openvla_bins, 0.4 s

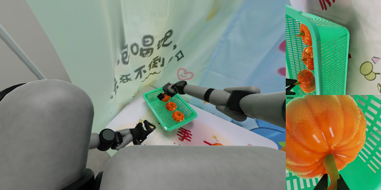R 203 -15 820, 4 27 96, -60 -76 24, 8. L 36 204 551, 73 15 67, -52 75 40, 89. Base. Camera 686, 1 -69 -72

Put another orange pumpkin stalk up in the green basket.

130 141 147 128 128 128 0 128 128 128 128 128 128 255 128 128 128
